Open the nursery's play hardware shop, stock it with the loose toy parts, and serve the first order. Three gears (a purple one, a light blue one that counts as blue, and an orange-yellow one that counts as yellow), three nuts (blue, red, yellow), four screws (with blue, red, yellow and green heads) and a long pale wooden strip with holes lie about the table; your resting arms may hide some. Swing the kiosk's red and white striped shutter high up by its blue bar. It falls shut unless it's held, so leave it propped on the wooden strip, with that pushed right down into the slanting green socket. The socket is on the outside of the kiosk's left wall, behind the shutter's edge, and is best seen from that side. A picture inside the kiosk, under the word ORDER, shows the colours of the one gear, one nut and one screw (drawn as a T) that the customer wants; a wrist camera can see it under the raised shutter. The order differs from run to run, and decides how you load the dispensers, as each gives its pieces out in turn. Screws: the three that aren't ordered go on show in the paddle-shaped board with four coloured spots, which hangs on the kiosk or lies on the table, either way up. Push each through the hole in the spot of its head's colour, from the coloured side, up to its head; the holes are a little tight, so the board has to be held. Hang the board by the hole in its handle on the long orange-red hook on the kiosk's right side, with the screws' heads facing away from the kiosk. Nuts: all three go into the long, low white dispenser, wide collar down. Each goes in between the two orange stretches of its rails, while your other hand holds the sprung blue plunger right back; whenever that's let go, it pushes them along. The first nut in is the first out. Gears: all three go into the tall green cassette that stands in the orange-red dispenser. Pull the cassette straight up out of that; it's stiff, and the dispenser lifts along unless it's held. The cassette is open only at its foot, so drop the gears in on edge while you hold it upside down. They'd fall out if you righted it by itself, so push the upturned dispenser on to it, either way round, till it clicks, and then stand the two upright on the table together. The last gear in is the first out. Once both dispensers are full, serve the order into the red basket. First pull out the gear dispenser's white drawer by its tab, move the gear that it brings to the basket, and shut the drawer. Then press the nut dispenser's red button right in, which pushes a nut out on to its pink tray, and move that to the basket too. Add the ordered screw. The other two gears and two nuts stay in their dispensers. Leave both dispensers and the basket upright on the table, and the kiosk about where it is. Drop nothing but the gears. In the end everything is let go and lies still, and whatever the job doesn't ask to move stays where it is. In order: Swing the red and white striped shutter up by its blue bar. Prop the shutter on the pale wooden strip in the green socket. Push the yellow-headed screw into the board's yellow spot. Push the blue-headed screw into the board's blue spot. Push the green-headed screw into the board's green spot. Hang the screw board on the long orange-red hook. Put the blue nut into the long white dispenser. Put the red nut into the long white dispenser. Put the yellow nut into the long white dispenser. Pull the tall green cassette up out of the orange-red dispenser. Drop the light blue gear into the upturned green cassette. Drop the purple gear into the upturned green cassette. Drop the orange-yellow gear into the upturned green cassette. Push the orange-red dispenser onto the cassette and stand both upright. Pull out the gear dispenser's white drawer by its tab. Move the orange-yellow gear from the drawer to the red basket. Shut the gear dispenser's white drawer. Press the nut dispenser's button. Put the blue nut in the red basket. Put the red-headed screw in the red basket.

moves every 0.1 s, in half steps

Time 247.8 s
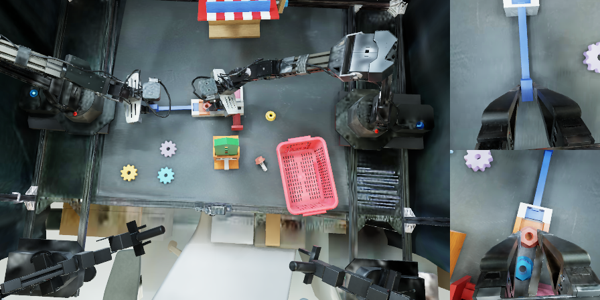C580 R478751334434572480470500595021 L436751332545589500502499400016

L494504502
L494506502
L494506502
L493504500
L494504502
L494504502
L494506502
R499496498 L494506502
L494506502
L494506502
R499496498 L493506500
L493506500
L494506502
L494504502
L494504502
L494504502
R498498501501500502514 L494504502
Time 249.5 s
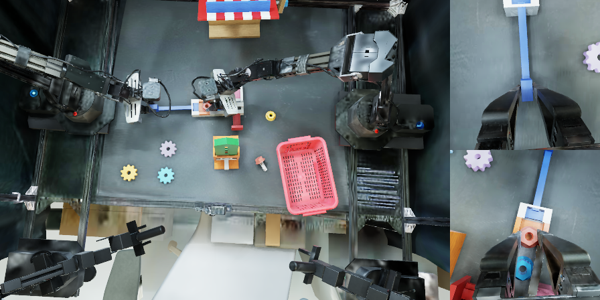C580 R478751334434572480470499595023 L436751332545589500503499400016

R500498500501500502511 L494504502
R500498500500500500507 L494504502
R502502503 L494504502
R505506506 L494504502
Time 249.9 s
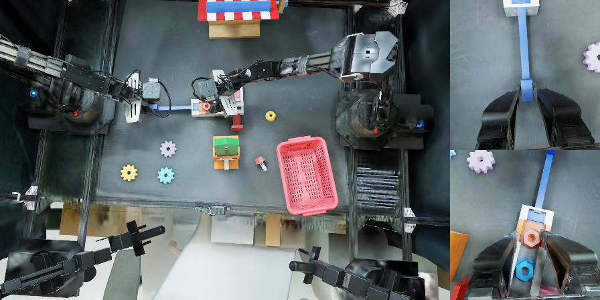C580 R477751333434572480470499595031 L436751332545589500503499400016

R502504506 L491506501
R502504506 L494504502
R502504506 L494504502
R500504507 L494506502
R502504506 L494504502
R500496507 L494504502
R501490509 L494504502
R500476507 L496504501
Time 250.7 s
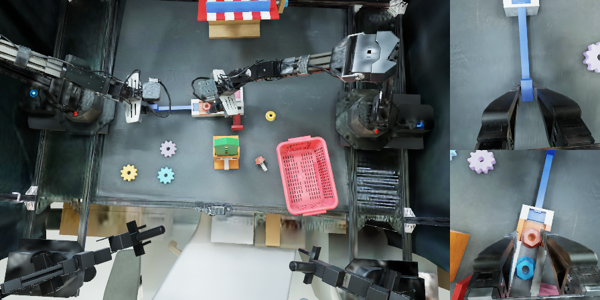C580 R478749333434572480470500595031 L436751332545589500503499400016

R500464507 L494504502
R499466508 L501504502
R500474507 L508504501
R515480511502498499500 L523504501
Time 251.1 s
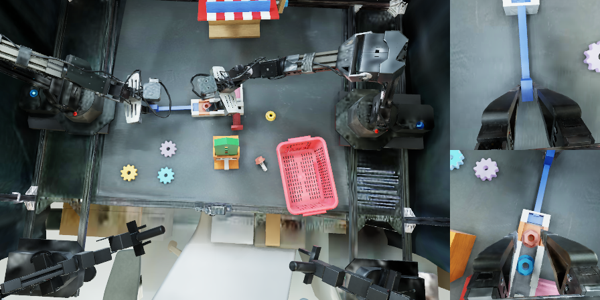C580 R478744333434572479470499595031 L436752332544590500502499400016

R529480513502496499500 L537502500
R563474519503490498500 L550500501
R592472525505488494500 L558500502
R619472528506484491507 L560498501
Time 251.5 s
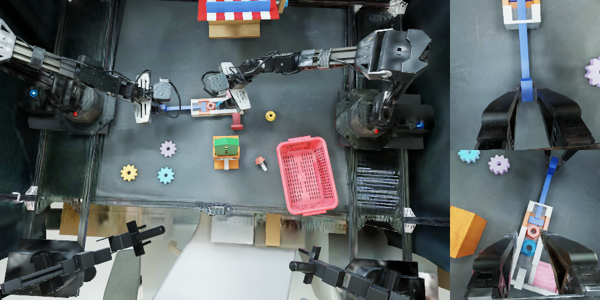C580 R488736333436573476462497592033 L443752332543590500503499400016

R635480526505480489507 L556500502
R643510517505468486507 L543500501
R641532514504462485500 L533500501
R643556503498452487500 L520500500
